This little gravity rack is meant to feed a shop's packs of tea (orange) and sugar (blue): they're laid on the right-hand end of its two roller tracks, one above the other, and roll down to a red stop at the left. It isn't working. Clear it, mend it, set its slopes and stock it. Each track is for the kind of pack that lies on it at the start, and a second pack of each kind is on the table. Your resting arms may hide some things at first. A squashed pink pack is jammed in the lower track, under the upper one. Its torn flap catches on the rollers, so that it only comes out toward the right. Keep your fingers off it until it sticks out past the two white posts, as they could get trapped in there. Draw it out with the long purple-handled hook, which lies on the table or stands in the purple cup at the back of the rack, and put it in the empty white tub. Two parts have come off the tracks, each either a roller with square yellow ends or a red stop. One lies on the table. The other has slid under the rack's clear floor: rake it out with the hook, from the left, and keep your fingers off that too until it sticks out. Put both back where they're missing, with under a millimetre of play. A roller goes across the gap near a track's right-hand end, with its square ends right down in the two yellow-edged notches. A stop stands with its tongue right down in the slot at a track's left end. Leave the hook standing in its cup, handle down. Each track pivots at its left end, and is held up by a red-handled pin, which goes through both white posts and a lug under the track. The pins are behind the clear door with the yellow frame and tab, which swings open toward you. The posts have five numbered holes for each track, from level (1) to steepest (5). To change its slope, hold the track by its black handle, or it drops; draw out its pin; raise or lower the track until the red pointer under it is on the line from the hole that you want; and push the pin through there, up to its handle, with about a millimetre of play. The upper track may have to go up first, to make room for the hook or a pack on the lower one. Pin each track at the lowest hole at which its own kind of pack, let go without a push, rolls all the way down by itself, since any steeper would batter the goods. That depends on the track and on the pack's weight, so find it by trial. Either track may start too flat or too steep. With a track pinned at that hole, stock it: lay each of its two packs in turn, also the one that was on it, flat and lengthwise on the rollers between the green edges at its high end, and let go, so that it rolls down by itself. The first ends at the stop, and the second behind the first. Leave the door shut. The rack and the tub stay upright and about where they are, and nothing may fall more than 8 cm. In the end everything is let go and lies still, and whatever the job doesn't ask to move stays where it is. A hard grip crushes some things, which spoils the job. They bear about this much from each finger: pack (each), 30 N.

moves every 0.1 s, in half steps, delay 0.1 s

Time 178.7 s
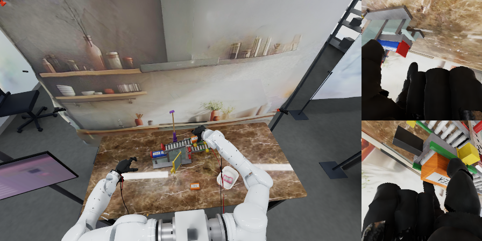C549 R525744421464593496515501401038e597712328 L411771379578558521474500597055e387713264

R508484501500500500523
R516468501
R521466465500502506500
R518476429499502510500
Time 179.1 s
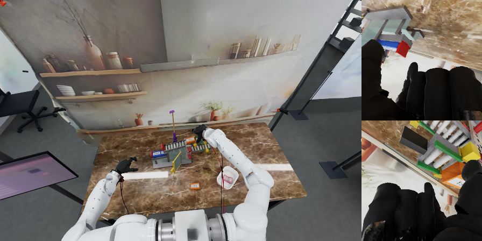C549 R527741420463593496514501401061e599712327 L411771379578558521474500597055e387713264

R512500403497502512500
R504514392497502516500
R498542392497502516500
R498566396497502516500
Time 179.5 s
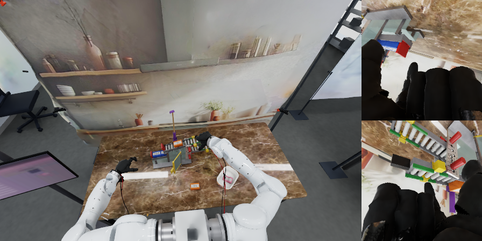C549 R530741402454589496512502401061e611713315 L411771379578558521474500597055e387713264

R494588399495502516500
R493598405495502516500
R491602409495502516496
R493606409495502516500e513520431
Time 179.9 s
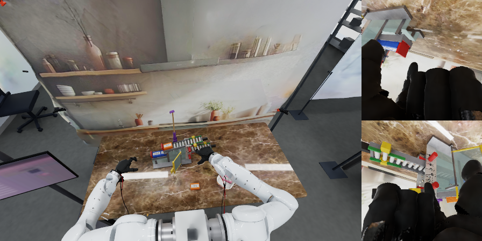C549 R528757384443582496510503401061e618716300 L411771379578558521474500597055e387713264

R493606407495502514500e509522433
R495604409493504515500
R495602409493504515500
R497606409493504513500
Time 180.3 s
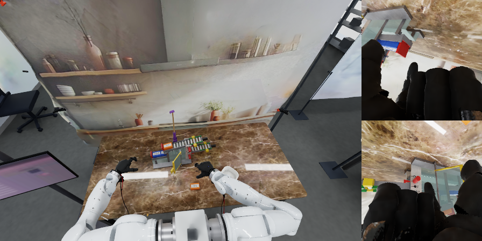C549 R526776367434575496508503400060e620719288 L411771379578558521474500597055e387713264

R496592427493502510500
R496576446493502508500
R498548474
R499536488
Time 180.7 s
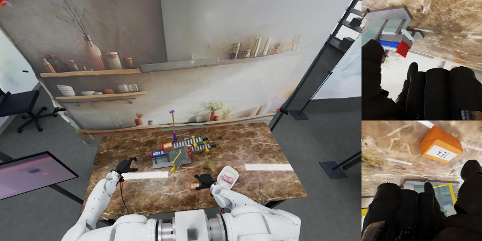C549 R525792355428569496506500400060e619723282 L411771379578558521474500597055e387713264

R498516500
R500506500
hold
hold
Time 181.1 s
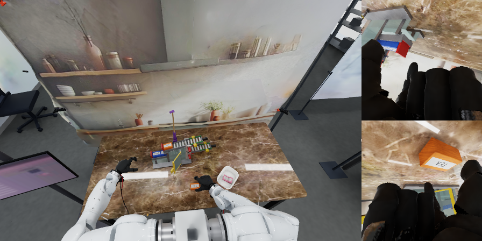C549 R525795354428569495506500400060e617725281 L411771379578558521474500597055e387713264

R498512502
R496522504498498498500
R496530500
R498534500
R496530500500500500493
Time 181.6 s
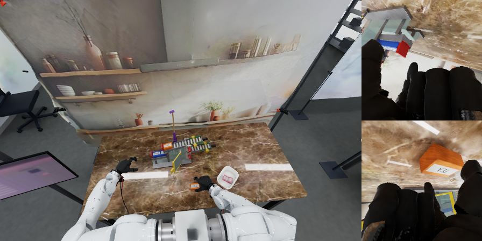C549 R524799354429570494507499400060e616727281 L411771379578558521474500597055e387713264

R498524500500500500493
R498514500500500500460
R500506500500500500460
R500502500500500500464
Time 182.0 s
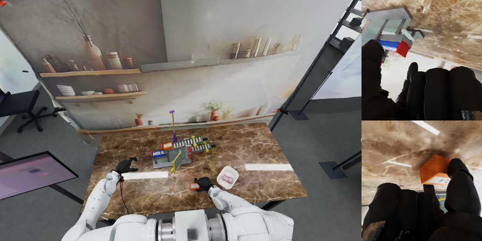C549 R524803354429570494507499400038e614729281 L411771379578558521474500597055e387713264

R500502500500500500464
R500502500500500500464
hold
R500486498
R500472498
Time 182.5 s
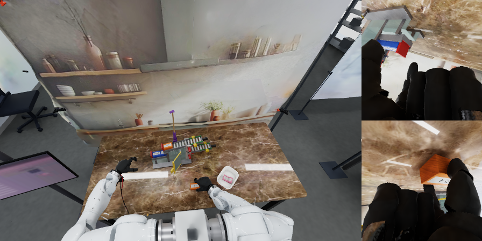C549 R524803354428570494507500400038e614729281 L411771379578558521474500597055e387713264

R501444512500500498490
R500424524
R500400548504498498490
R501392562504496496490
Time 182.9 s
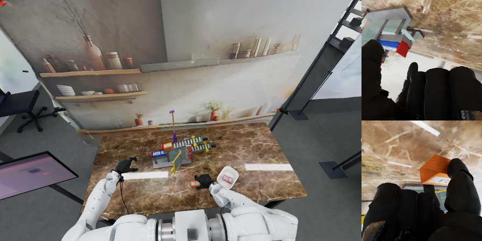C549 R524795356430571493507498400038e617725282 L411771379578558521474500597055e387713264

R502384572506496494490
R501382570506496494490
R501382570504496494490
R501384570504498494490
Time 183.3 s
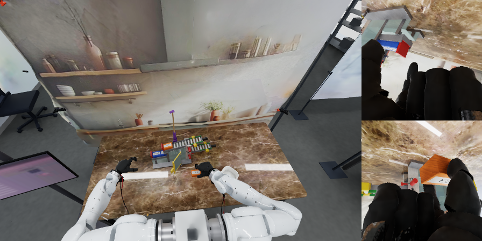C549 R525772369434574492510498401038e620719291 L411771379578558521474500597055e387713264

R502384572506498494490
R501386570506496494490
R502402580506496494490
R503418591506498494490e465508559
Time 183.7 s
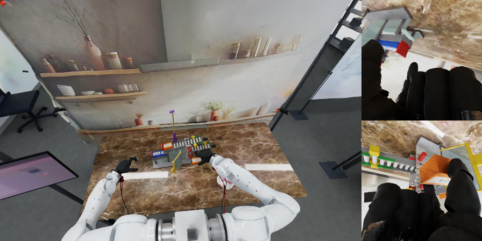C549 R526753381437577491512499401038e619716299 L411771379578558521474500597055e387713264

R506444605504498494490e455512565
R505462615504498494490
R511480623504500494490
R508490625502500494490
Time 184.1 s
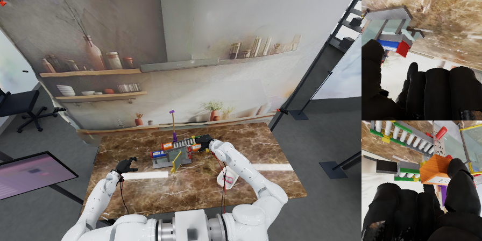C549 R527742401441581492515501401038e611718312 L411771379578558521474500597055e387713264

R502500598
R497502570500500496490
R489508533
R483506509
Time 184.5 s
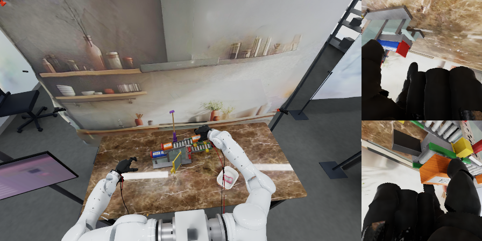C549 R527742420445583492516501401038e600716324 L411771379578558521474500597055e387713264

R488504499
R494500500
hold
hold
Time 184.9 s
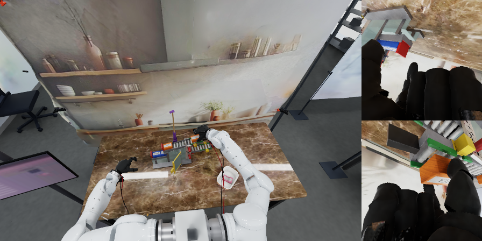C549 R525743421445583492516501401038e598717325 L411771379578558521474500597055e387713264

R500502498
R502506498498502502490
R502508498
R504508500
R504510500
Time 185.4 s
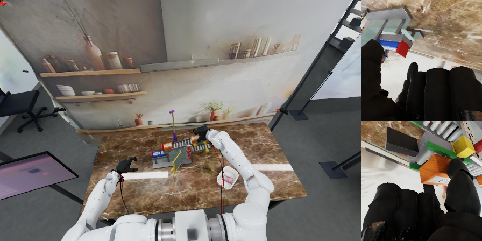C549 R525744421444583492515500401038e598717325 L411771379578558521474500597055e387713264

R502510500
R502506498
hold
hold
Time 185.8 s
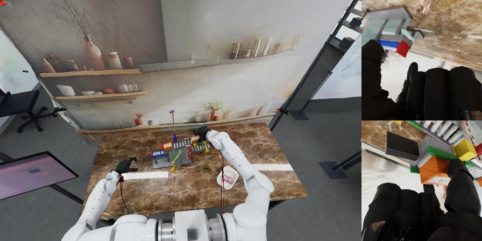C549 R526745421444583492515500401038e598717324 L411771379578558521474500597055e387713264

hold
R500500500500500500529 L529502494498500494500
R500500500500500500529 L557506488497500490500
R510484501500500500523 L592510481495502486496
R520466502500500500505 L612512475495504482500
R555464486502504506500 L625514472496504480500
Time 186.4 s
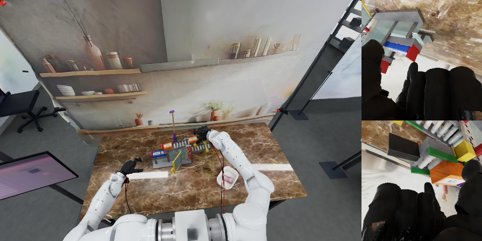C549 R526745421444583491515500401061e599717324 L420772378581554521474503596055e388714263

R585474466501508510500 L623514471494502479500
R610496450499512512500 L623512471494502479494
R615502445499512516500 L622512473496502480494
R615524445499514516500 L622512473496502480500
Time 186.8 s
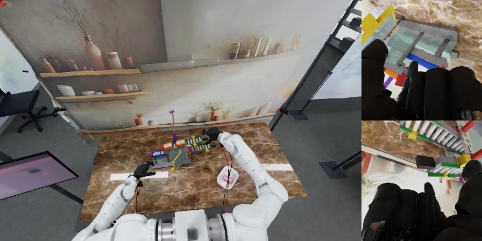C549 R544740414437578495509501400062e613714312 L447775372589542517476510597048e393722260

R608538446499514516500 L622512473494502479500
R600566448497512516500 L600506482495502486500
R596584451499512514500 L575502492499502490500
R592598453497514514500 L546498502
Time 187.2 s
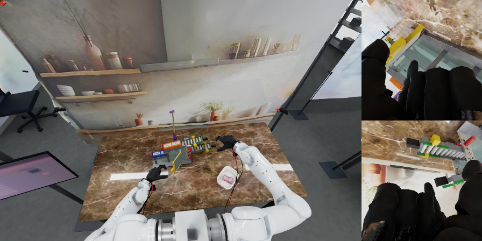C549 R563745405428570501501503400062e625708296 L467777368593533515479516596047e399730260

R592602453495514516500 L532500504
R579592458495512514500e505506466 L514500503
R569578465495510510500e498514474 L506500500
R548552478497508508500
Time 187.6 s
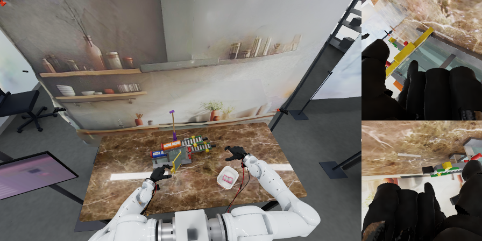C549 R582765395421561507492501400062e628705286 L473777369594531515479516596047e402733261

R537538485500506506500
R519518493
R508508499
hold
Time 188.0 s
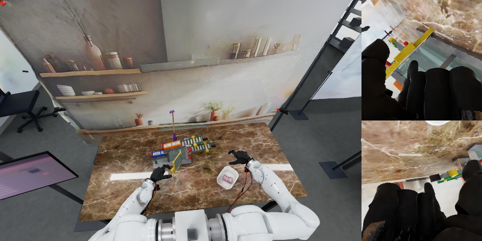C549 R588772393419558509489500401062e628707284 L473777369594531515479516596047e402733260

hold
L510500495504500502500
L519502487506502504500
L534502477508504505500
L540504471512502507500
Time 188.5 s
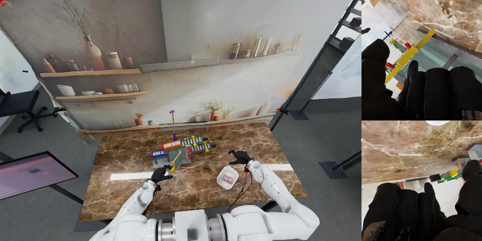C549 R588772393419558509489500401062e628707284 L475777368593532516479513597047e403733260

L555506468517504509500
L567508467521508512500
L578508476525510516500
L583510486529510518500
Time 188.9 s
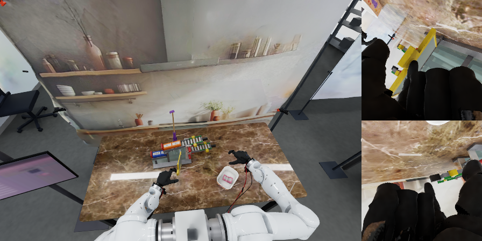C549 R588772393419558509489500401062e628707284 L487778362590539518483496598047e407737259

L588508503529510518500
L587508515529510520500
L583504537527508520500
L580504550524506522500
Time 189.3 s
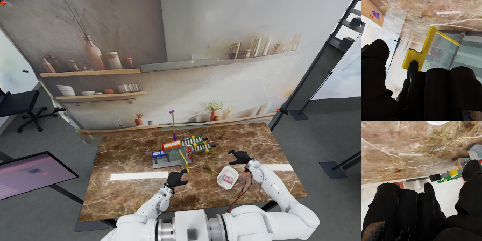C549 R588772393419558509489500401062e628707284 L504780363585549521492473596047e416743265

L571500566520498524500
L565500573516494523500
L552498580514494523500
L540498585512494523500
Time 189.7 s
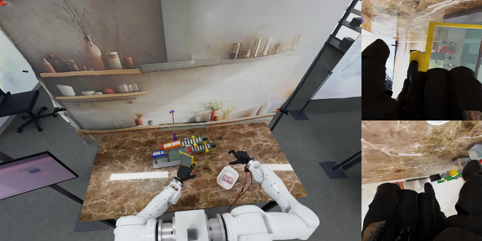C549 R588772393419558509489500401062e628707284 L518781376575559530497458591047e428747277

L521498570509496517500
L510498549505498512500
L502502530503498508500
L502500520502500506500e515500509
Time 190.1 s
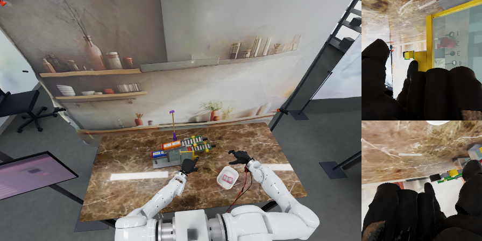C549 R588772393419558509489500401062e628707284 L522781388567565535499453588047e435747287

L501500514
L499498512500498500500
L498500506
L498500504
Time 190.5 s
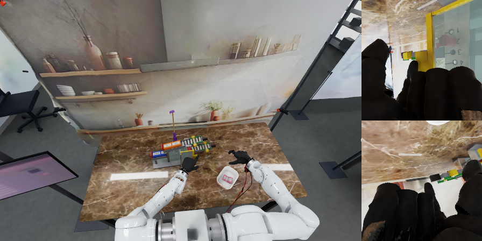C549 R588772393419558509489500401062e628707284 L523781391565567536501452588047e437747288

L496500502
L496500502
L496500502
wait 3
R500500500500500500511 L497496486
R500500500500500500511 L496492470
R500500500500500500516 L490492449
R500500500500500500512 L483492436
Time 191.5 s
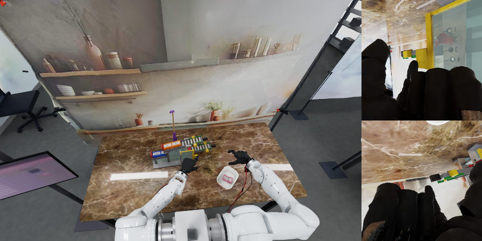C549 R588772393419558509489500401075e628707284 L521779388565567537500452588047e434747285

R500500500500500500516 L457494438500502500518
R500500500500500500512 L436494447500502500518
R500500500500500500506 L421496454498500500524
L421494452498500500518
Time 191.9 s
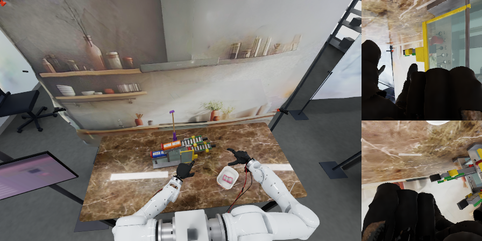C549 R588772393419558509489500401093e628707284 L511777377565567537500452588065e423746276

L433496457500502500519
L445496464500502500513
L460498475498500500510
L471498482498500500506
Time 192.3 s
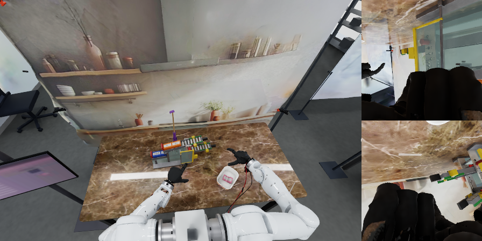C549 R588772393419558509489500401094e628707284 L498776370565567537500452588090e413741268

L487500489
L496502494
L502500496
hold
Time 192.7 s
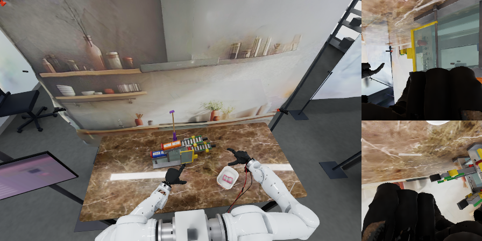C549 R588772393419558509489500401094e628707284 L495776368565567537500452588093e410739266

hold
hold
hold
hold
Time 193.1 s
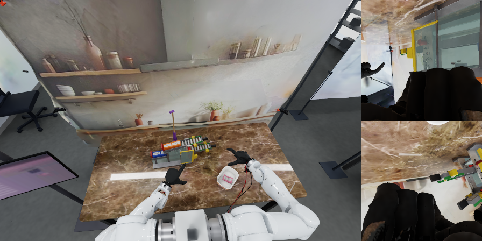C549 R588772393419558509489500401094e628707284 L495776368565567536500452588093e410739266

hold
hold
hold
hold
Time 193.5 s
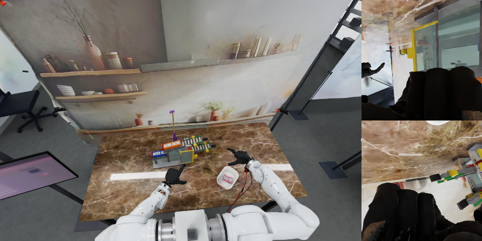C549 R588772393419558509489500401094e628707284 L495776368565567536500452588093e410739266

hold
hold
hold
hold
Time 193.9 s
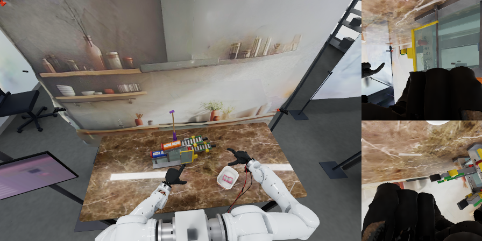C549 R588772393419558509489500401094e628707284 L495776368565567536500452588093e410739266

done
